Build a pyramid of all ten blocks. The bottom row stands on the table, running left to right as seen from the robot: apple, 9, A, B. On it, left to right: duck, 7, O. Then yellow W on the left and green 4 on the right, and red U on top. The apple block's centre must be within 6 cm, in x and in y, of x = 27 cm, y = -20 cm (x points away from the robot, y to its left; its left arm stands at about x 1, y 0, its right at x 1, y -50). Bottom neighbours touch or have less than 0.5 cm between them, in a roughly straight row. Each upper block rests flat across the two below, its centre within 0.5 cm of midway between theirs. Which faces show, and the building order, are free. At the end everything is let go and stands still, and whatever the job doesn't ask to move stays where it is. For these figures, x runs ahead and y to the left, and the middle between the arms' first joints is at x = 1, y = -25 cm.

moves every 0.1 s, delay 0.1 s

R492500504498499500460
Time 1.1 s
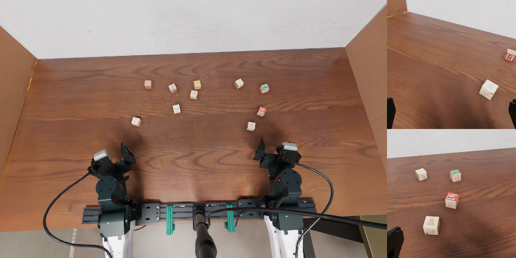C570 R566677299517523596598499483096 L419677296464524590591486540094

R484500509495498500460
R467499519490497500479
R457493527487499500500
R447489534485500500500
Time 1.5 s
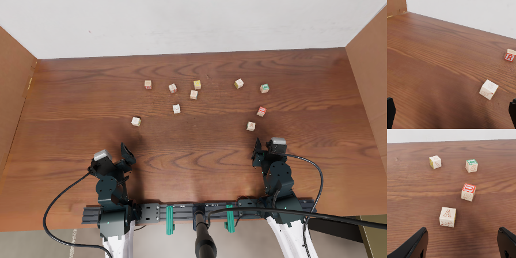C570 R556681303508535593600496493055 L419677296464524590591486540094

R443488539484502501500
R437491543485501503500
R432495544484500504500
R430509542482498504500
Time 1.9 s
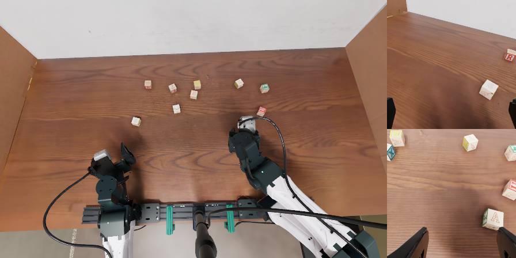C570 R534682315505558581599490501054 L419677296464524590591486540094

R425514543483496505500
R421522542481493505500
R419527541479492505500
R417526541479491505500
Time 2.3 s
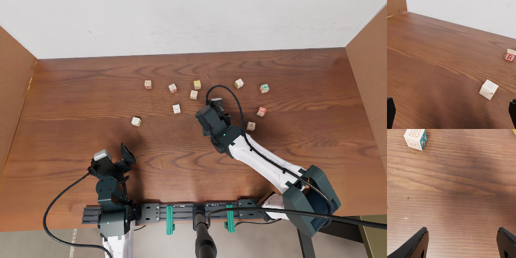C570 R511689329503576565599489508054 L419677296464524590591486540094

R415524540479491506500
R424515534482492506500
R433508529485493506500
R452502519490495506500
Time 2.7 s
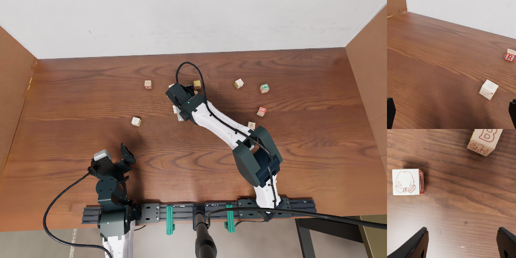C570 R487698341500590543598491519054 L419677296464524590591486540094

R464499513495496506500
R479500505497497504500
R486501502498498502500
R491503499
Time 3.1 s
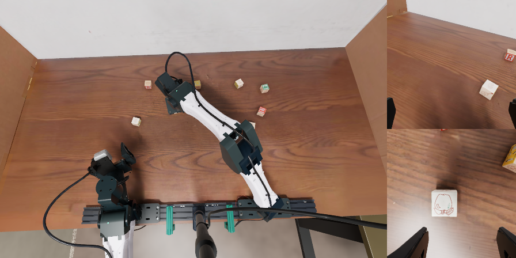C570 R478697345495593537598497522054 L419677296464524590591486540094

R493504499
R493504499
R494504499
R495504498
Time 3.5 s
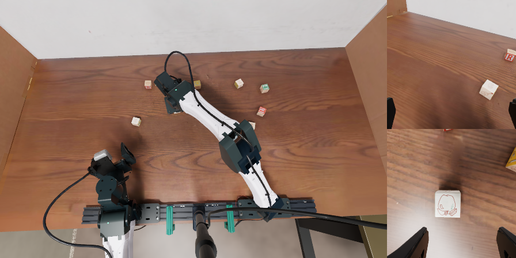C570 R477698346494593537597497522054 L419677296464524590591486540094

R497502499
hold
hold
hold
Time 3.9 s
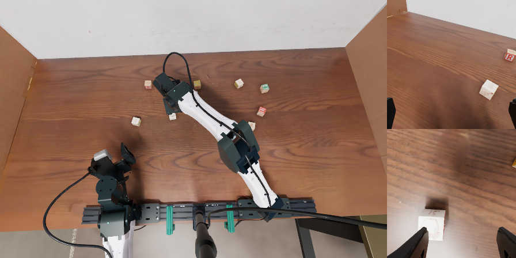C570 R476698345494593536597497523054 L419677296464524590591486540094

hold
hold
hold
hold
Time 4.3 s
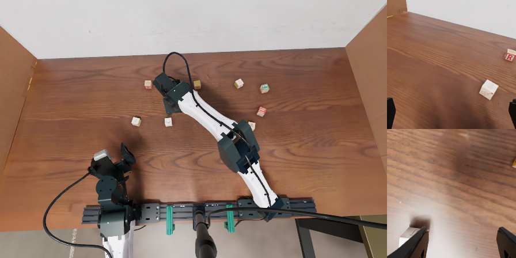C570 R476698345494593536597497523054 L419677296464524590591486540094

R494497491500502500500
R488494481500504501500
R475496465501508501500
R468498453502512501500
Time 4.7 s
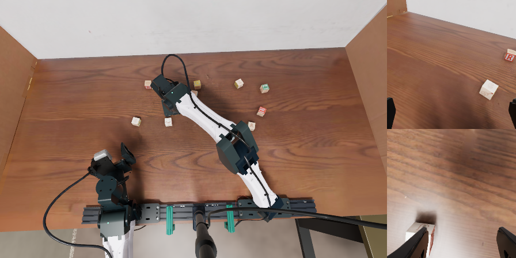C570 R473699342494593535598498522054 L419677296464524590591486540094

R477498458502513500500
R488494471502512500500
R501490490503510501500
R509489503504509500500
